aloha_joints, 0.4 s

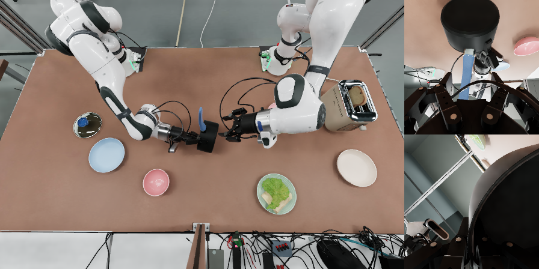R joints 15 45 19 -102 122 123 -29, 578 27 156, 24 97 -3, -64 13 -76, 7. L joints -14 23 -12 -97 -47 117 -76, 554 103 283, -20 -69 -69, 96 -27 0, 71. Camera 822 26 940, -33 -1 -94, 0 100 -1
[-0.245, 0.393, -0.212, -1.701, -0.821, 2.050, -1.322, 0.81, 0.261, 0.789, 0.338, -1.772, 2.134, 2.151, -0.507, 0.08]

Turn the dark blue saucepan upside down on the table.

[-0.245, 0.393, -0.212, -1.701, -0.821, 2.050, -1.321, 0.82, 0.256, 0.858, 0.354, -1.720, 2.210, 2.105, -0.559, 0.01]
